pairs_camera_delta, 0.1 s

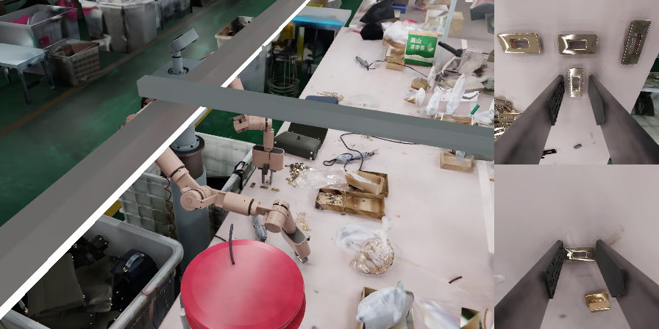R 215 362 1720, 30 67 67, 49 50 -72, 38. L 99 81 2139, 0 83 56, -95 -17 26, 31. Camera 1286, 0 -83 -56

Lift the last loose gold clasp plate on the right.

R: position x=-3 y=-9 z=-5 grip=-7 | L: position x=+0 y=-8 z=-6 rotation rx=+0.1 ry=+0.0 rz=+0.0 grip=-1
